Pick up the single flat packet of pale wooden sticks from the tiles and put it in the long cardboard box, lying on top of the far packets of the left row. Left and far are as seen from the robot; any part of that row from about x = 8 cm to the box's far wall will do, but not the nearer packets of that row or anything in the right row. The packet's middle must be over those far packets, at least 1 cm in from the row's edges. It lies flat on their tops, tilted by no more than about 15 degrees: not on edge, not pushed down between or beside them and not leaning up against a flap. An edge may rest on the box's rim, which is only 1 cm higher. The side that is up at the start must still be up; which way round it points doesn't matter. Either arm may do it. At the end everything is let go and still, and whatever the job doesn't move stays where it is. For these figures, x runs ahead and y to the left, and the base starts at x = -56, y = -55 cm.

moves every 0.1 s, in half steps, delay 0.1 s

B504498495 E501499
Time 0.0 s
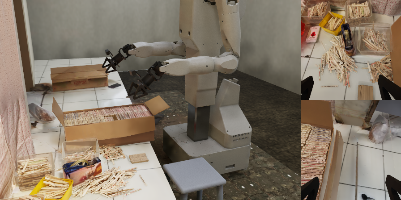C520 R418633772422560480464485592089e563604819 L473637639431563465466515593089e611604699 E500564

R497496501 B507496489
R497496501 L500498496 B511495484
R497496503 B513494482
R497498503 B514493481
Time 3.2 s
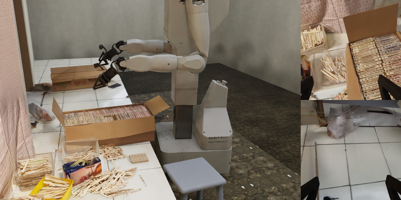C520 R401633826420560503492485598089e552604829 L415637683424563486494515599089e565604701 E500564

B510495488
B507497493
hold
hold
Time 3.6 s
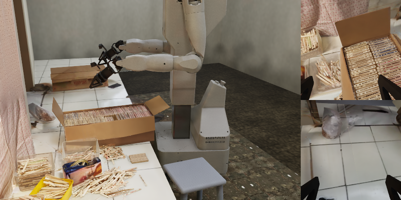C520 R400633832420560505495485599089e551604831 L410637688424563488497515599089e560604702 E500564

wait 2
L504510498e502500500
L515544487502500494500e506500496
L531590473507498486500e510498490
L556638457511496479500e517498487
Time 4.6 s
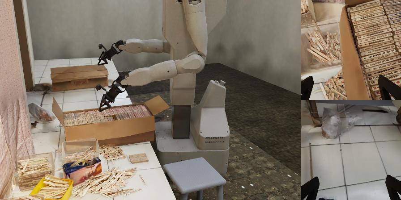C520 R399633832420560505495485599089e551604831 L430679675439579494494503600089e565604698 E500564

L666684424516486469500e531494475
L672664428515484473500e531492475
L671644432513484475500e529492477
L663620442511486477500e523494481
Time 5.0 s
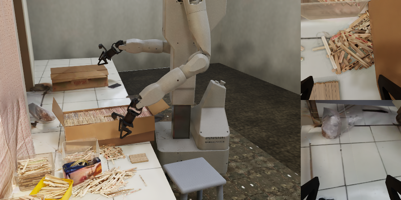C520 R399633832420560505495485599089e551604831 L463713661457590497482494598089e570602694 E500564

L638592453509488482500e521494485
L606562467507490488500e517496489
L563534479504494492500e510496492
L520512493e502498496
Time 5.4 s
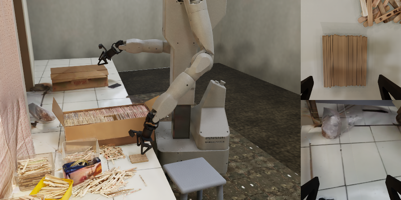C520 R399633832420560505495485599089e551604831 L488728654467595499474492596089e574602692 E500564

L494498498
L490494498
L494496498
L496498498
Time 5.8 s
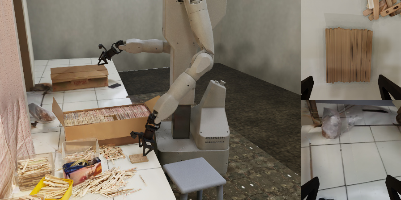C520 R399633832420560505495485599089e551604831 L487728653467594499474492596089e574601691 E500564

hold
hold
hold
hold
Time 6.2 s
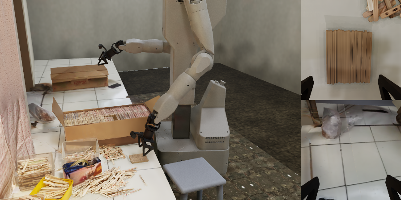C520 R399633832420560505495485599089e551604831 L487728653467594499474492596089e571602691 E500564

hold
L484524495
L470544493500504500500
L468536492
L472520495
L482518495
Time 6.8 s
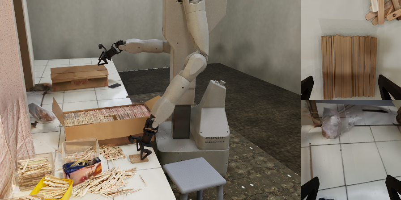C520 R399633832420560505495485599089e551604831 L481734652465594500476491597089e562602690 E500564

L496522496
L498522498
L496514510
L499506516
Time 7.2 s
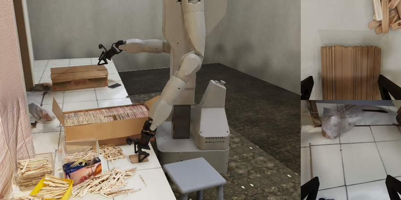C520 R399633832420560505495485599089e551604831 L481738651466594500475491597089e557602689 E500564

L493500522
L495502524
L503506520
L503506514
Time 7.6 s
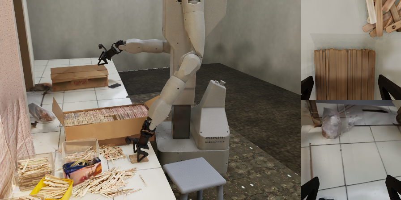C520 R399633832420560505495485599089e551604831 L479738654465594500476491597089e556602690 E500564

L504508510
L504508510496500498500
L503508512494500498500
L501508516494500498500
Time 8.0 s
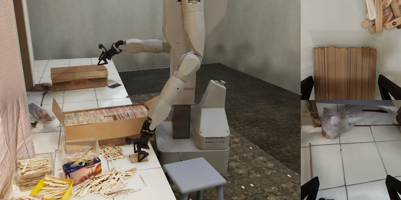C520 R399633832420560505495485599089e551604831 L479739654466594498475493597089e556603691 E500564

L501508514494500498500
L499506512492502498500
L498504510492502498500
L500502508
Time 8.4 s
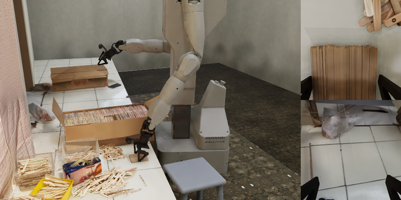C520 R399633832420560505495485599089e551604831 L480740656468594493476499597089e555603693 E500564

L500502508
L500502506
L502502504
L500502504
L502502504
L500500504
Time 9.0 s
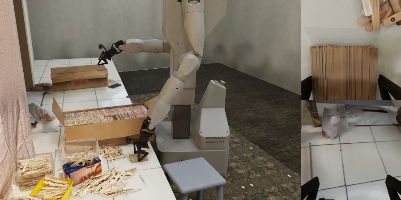C520 R399633832420560505495485599089e551604831 L479740656468594493476499597089e555603694 E500564

hold
hold
hold
hold
L500500500500500500483
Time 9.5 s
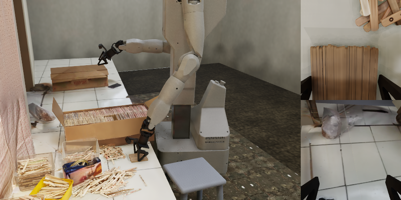C520 R399633832420560505495485599089e551604831 L479740657468594493476499597089e555603694 E500564

L500500500500500500483
L500500500500500500489
L500500500500500500490
L500500500500500500490
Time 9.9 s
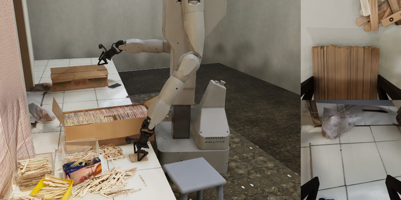C520 R399633832420560505495485599089e551604831 L479740657468594493476499597083e557603694 E500564

L500484500
L500470500
L498436500
L510416498
L512394497
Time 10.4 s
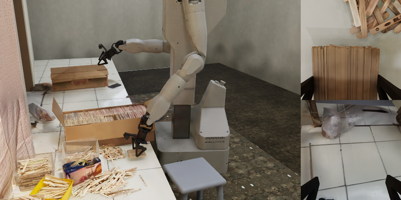C520 R399633832420560505495485599089e551604831 L477728658467594493477499597083e566603694 E500564

L512386497
L508430496
L506478498
L506502496
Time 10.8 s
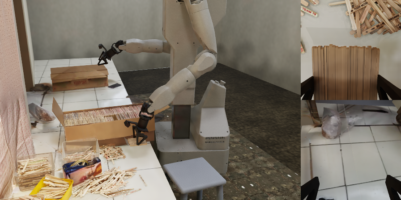C520 R399633832420560505495485599089e551604831 L479714657467594493477499597083e579601695 E500564

hold
hold
hold
L494470502
L490440506500498500490
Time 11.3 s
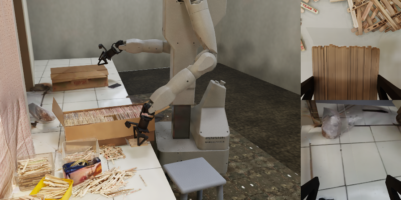C520 R399633832420560505495485599089e551604831 L479713657468595493476499597083e581601695 E500564

L479410513
L483404513
L473408527500498500490
L462412532
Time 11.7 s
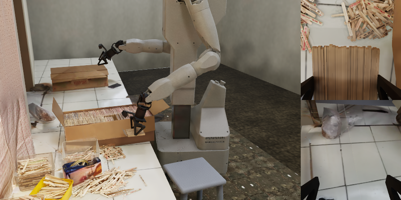C520 R399633832420560505495485599089e551604831 L475694659469595492476500597083e584600697 E500564

L450436542
L440454541502498504490
L442466537e467510510
L442476545e469506488
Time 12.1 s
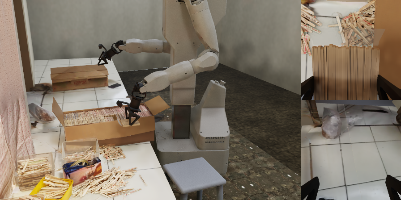C520 R399633832420560505495485599089e551604831 L465684666468594491473500596083e582601699 E500564

L438480545502500500490
L439480527
L435484521
L435490523496498502490
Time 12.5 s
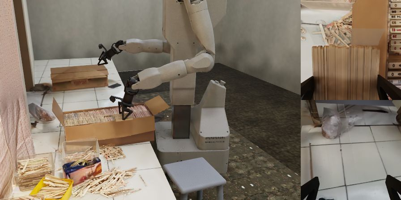C520 R399633832420560505495485599089e551604831 L455682676468594493473498596083e576602697 E500564

L438496531
L438498547e443506509
L435500553502500500490e442504507
L434496541
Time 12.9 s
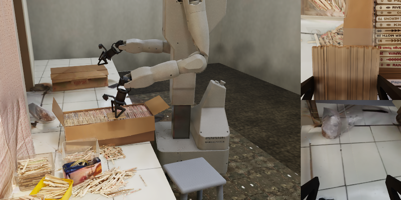C520 R399633832420560505495485599089e551604831 L444681683468595492473499596083e566604699 E500564

L433494527500496502490
L430498535
L434500545e438498507
L436504549e438496501
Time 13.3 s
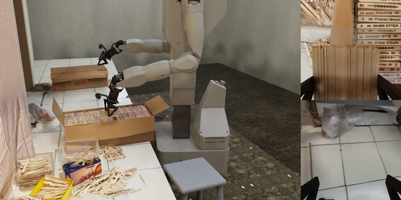C520 R399633832420560505495485599089e551604831 L432682689469594491471499596083e554604702 E500564

L434506541500500500490
L435504523
L445518525
L459530526e452490494
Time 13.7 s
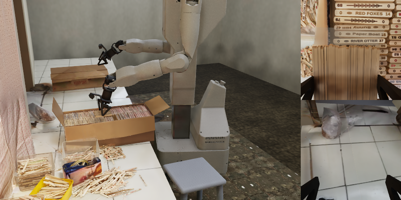C520 R399633832420560505495485599089e551604831 L419684697468594490470500595083e541603704 E500564

L473536523e461490486
L480528507
L482520491
L490518494
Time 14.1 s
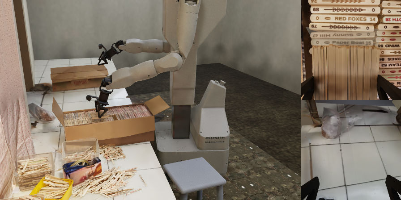C520 R399633832420560505495485599089e551604831 L416691702469595491471499596083e535602704 E500564

L490514500
L492512504
L494512502e489496481
L496514500e489494479
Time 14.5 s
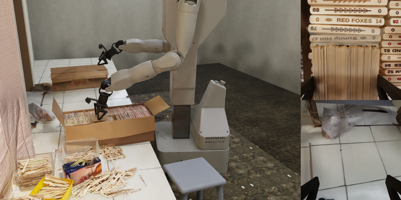C520 R399633832420560505495485599089e551604831 L415694703469595492471499596083e532601704 E500564

L496512490
L495506484
L494500490
L496498496
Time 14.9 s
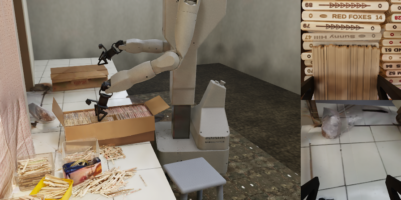C520 R399633832420560505495485599089e551604831 L415696702469595491471499596083e531601702 E500564

hold
hold
L498500498500498502514
L498500500500498502508
L500500500500500500506
